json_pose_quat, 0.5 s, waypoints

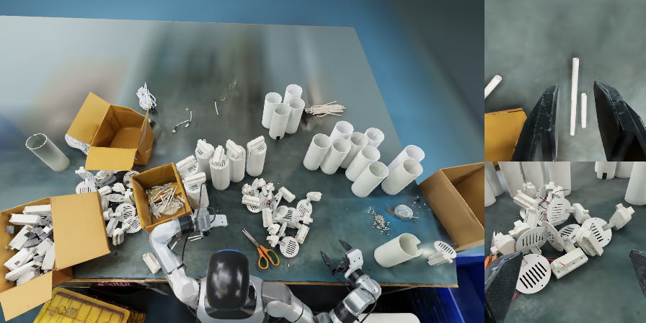R 167 -357 181, 84 46 -29, 46 -88 -6, 82. L 257 120 34, -2 0 -100, -97 -24 2, 23. Camera -82 -12 1123, 54 -1 -84, 2 -100 3
{"right": {"position": [0.167, -0.357, 0.181], "rotation": [0.166, -0.783, -0.174, -0.574], "gripper": 0.082}, "left": {"position": [0.257, 0.120, 0.034], "rotation": [0.009, 0.788, -0.616, -0.007], "gripper": 0.023}}

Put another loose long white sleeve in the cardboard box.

{"left": {"position": [0.257, 0.121, 0.033], "rotation": [0.007, 0.788, -0.615, -0.013], "gripper": 0.024}}
